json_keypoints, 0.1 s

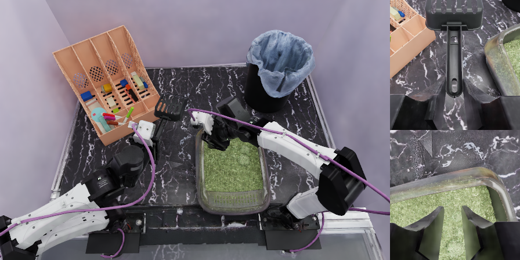R 245 -36 154, 22 64 -74, 97 -24 8, 28. L 218 150 220, 91 -30 -27, -32 -95 -2, 21. Camera -182 6 952, 51 1 -86, -1 -100 -2
{"right": {"points": [218.6, -112.9, 242.8, 222.2, -30.4, 152.5, 268.4, -42.0, 156.4]}, "left": {"points": [108.7, 186.0, 253.3, 211.8, 130.5, 220.1, 224.9, 169.8, 220.8]}}

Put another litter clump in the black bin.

{"right": {"points": [217.6, -114.0, 191.6, 216.0, -30.4, 100.7, 272.5, -44.5, 105.5]}, "left": {"points": [108.7, 186.1, 253.3, 215.2, 140.7, 220.3, 221.5, 159.7, 220.7]}}
